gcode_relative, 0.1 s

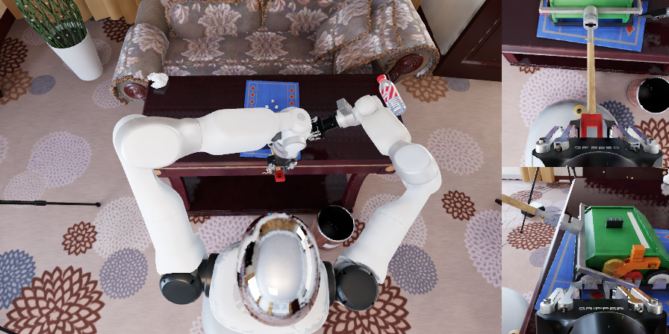R 588 -110 43, -11 81 -57, 99 13 0, 31. L 359 -31 165, 6 1 -100, 14 -99 0, 30. Camera -84 43 1054, 46 2 -89, 6 -100 1

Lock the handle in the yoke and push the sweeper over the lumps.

T1 G91 G1 X-0.1 Y1.8 Z-1.7 A0.0 B0.0 C0.0 S29.7
T2 G91 G1 X0.0 Y0.0 Z0.0 A0.0 B0.0 C0.0 S0.0
